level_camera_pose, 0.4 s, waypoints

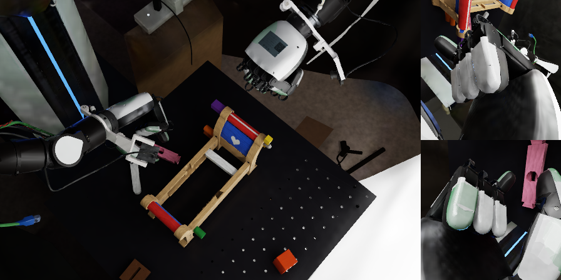R -111 878 375, 23 97 -11, -44 0 -90, 29, tips 38 99 70, 40 45 75, 24 75 5, 40 72 -8, 55 70 -19. L 120 749 456, -13 98 17, -79 0 -62, 25, tips 17 -98 81, 18 -46 82, 14 -73 18, 31 -73 7, 48 -74 -3. Camera 913, 0 91 41, 100 0 0
R472720344523597489456500410029t500500500i500500500m500500500r500500500l500500500 L530687364487598517421500438025t500500500i500500500m500500500r500500500l500500500

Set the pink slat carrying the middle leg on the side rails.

R473724344523597489457500410036t500499500i500501500m500500499 L530687364487598517421501439031t500501500i500499500
